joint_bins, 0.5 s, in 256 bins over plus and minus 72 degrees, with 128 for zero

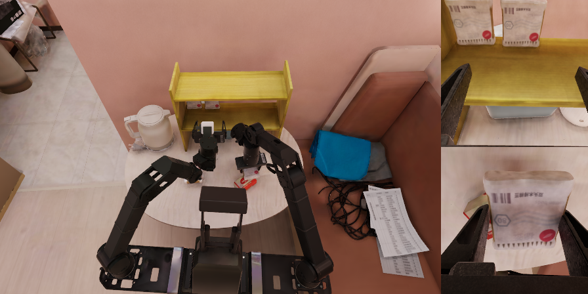R joints 32 130 -111 65 -6 19, 355 -129 71, 4 -5 -100, 20 -98 5, 63. L joints -43 126 -69 -55 45 -6, 481 36 209, 100 3 -6, 3 -100 2, 99. Camera -182 -47 1010, 57 4 -82, 4 -100 -2

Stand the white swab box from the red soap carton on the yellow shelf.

129 105 162 87 114 129 55 129 112 126 184 116 99 254
